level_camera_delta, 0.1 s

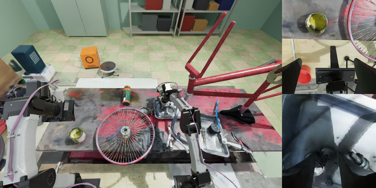R 199 865 597, -15 92 35, 93 1 37, 37. L -385 560 308, -1 89 46, 100 0 4, 87. Camera 881, 1 76 65, 100 -1 0

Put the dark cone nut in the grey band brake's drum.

R500500500500500500501 L500500500
